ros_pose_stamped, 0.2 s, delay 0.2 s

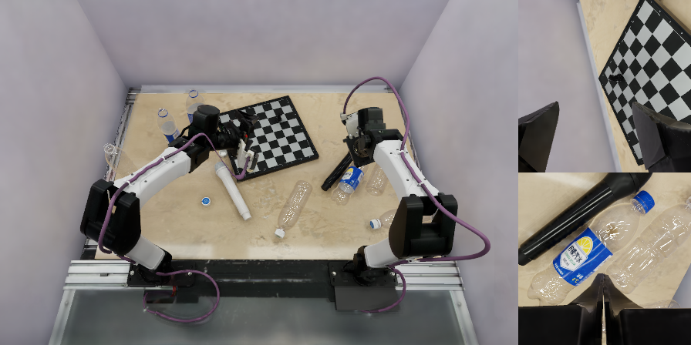R 330 -314 131, 45 -9 -89, 27 -94 23, 0. L 383 26 222, 36 -85 -39, -44 22 -87, 79. Camera -161 1 968, 47 1 -88, 0 -100 -1
right_pose: {position: {x: 0.3303, y: -0.3137, z: 0.1311}, orientation: {x: 0.959, y: 0.159, z: 0.221, w: 0.081}}
right_gripper: {position: 0.0000}
left_pose: {position: {x: 0.3832, y: 0.0264, z: 0.2224}, orientation: {x: -0.298, y: 0.780, z: -0.550, w: 0.020}}
left_gripper: {position: 0.0791}

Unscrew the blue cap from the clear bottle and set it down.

right_pose: {position: {x: 0.3329, y: -0.3673, z: 0.1302}, orientation: {x: 0.992, y: -0.014, z: 0.119, w: 0.043}}
right_gripper: {position: 0.0400}
left_gripper: {position: 0.0780}
